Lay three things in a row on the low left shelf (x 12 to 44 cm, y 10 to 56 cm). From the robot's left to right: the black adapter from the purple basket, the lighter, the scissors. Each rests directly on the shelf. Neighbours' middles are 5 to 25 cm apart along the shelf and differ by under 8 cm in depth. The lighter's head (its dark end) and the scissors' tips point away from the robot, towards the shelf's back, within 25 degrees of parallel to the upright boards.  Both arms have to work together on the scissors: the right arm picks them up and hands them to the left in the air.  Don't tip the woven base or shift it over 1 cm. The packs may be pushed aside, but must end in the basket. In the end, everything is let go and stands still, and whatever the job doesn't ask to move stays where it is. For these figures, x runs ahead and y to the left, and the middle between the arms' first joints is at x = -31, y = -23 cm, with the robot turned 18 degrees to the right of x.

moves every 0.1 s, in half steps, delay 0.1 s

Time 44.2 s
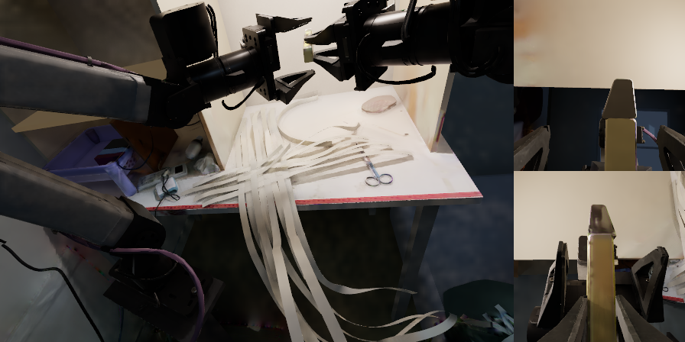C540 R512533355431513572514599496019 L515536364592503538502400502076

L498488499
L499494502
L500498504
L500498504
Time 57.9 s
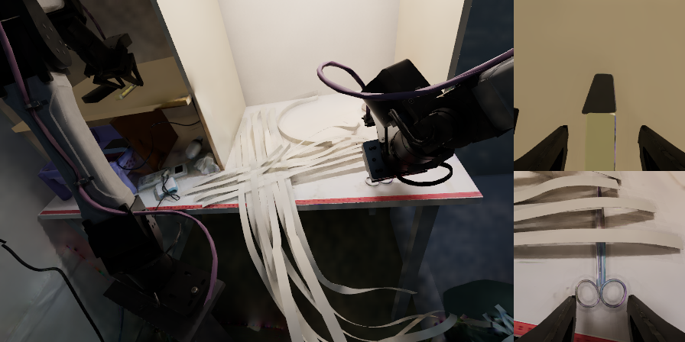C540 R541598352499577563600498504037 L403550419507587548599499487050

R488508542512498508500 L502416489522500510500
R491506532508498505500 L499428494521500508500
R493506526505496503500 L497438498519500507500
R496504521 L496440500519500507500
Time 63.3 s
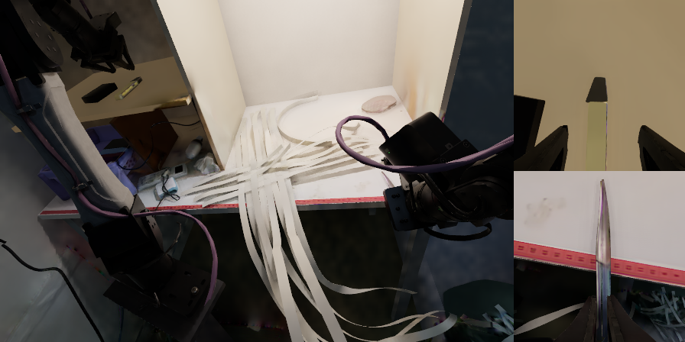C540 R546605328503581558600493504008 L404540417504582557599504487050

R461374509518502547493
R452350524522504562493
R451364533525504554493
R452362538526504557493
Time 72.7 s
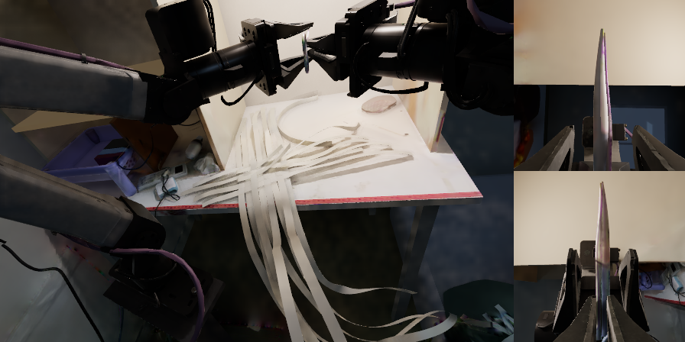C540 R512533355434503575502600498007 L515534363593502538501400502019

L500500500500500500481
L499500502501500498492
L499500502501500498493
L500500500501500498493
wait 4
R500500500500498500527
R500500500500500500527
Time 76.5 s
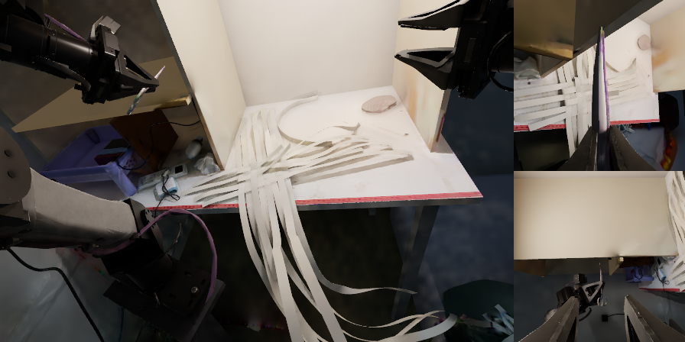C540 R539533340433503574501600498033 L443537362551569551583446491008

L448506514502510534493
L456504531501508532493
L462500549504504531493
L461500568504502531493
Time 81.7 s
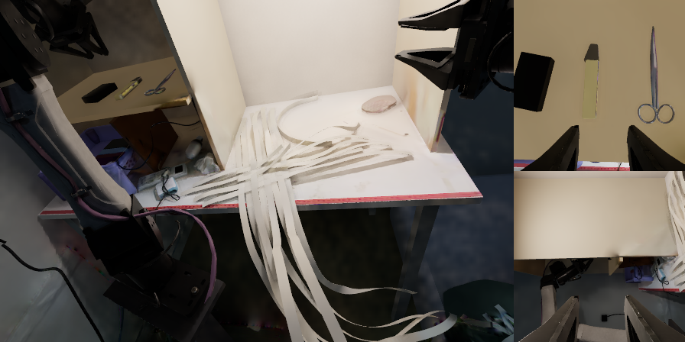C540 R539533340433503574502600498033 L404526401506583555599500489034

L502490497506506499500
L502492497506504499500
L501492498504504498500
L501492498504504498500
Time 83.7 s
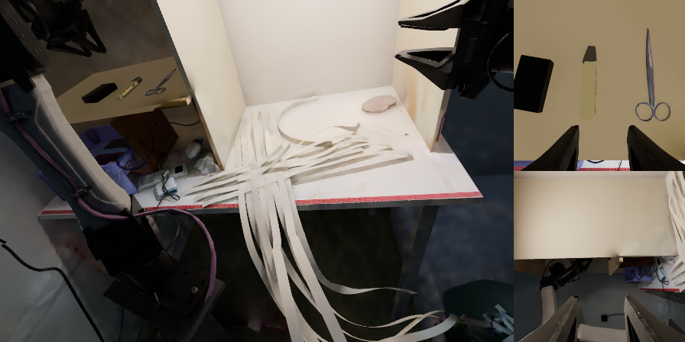C540 R539533340433503574502600498033 L404525401509582557599499486034

hold
hold
hold
hold
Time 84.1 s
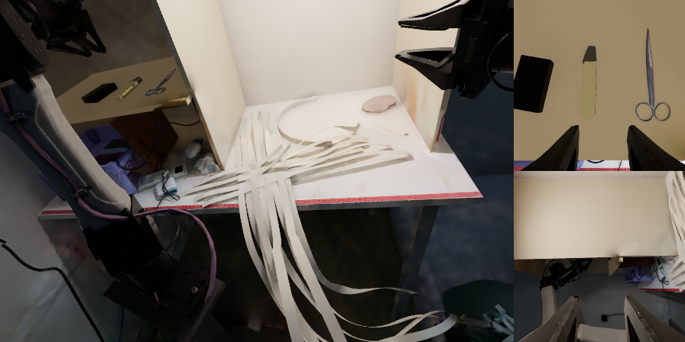C540 R539533340433503574502600498033 L404525401509582557599499486034

done
